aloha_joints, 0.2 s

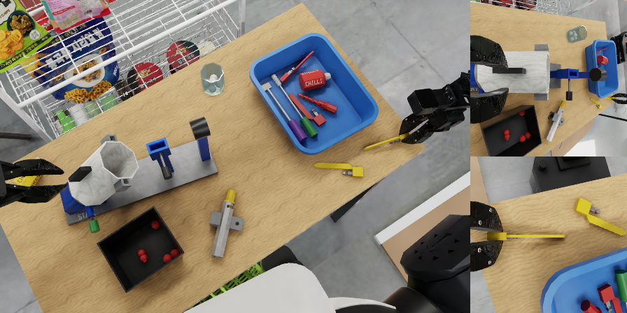R joints -32 -87 80 -63 -30 -25 47, 248 -595 17, 10 31 -94, 95 -33 -1, 11. L joints -81 34 -87 -45 38 -7 -83, 555 144 209, -17 -70 -69, -97 24 -1, 26. Camera 137 6 1077, 28 -19 -94, -57 -82 0
[-1.419, 0.586, -1.518, -0.784, 0.667, -0.127, -1.457, 0.28, -0.555, -1.524, 1.396, -1.093, -0.522, -0.437, 0.813, 0.12]

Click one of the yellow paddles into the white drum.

[-1.419, 0.586, -1.518, -0.784, 0.667, -0.127, -1.457, 0.30, -0.558, -1.533, 1.394, -1.102, -0.524, -0.431, 0.811, 0.00]
